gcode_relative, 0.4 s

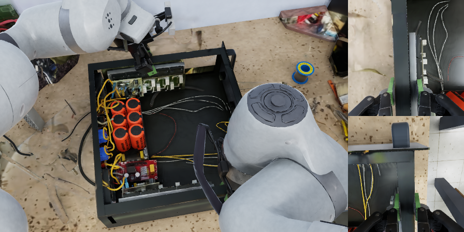R 369 -119 108, -1 1 -100, -100 2 1, 25. L 732 -10 105, 1 -34 -94, -100 1 -1, 37. Camera 204 30 771, 48 -9 -87, -19 -98 0

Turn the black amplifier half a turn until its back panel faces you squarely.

T1 G91 G1 X1.6 Y-3.3 Z-0.2 A-0.2 B0.0 C0.9 S0.0
T2 G91 G1 X-0.5 Y2.8 Z0.8 A0.1 B0.0 C1.1 S0.4
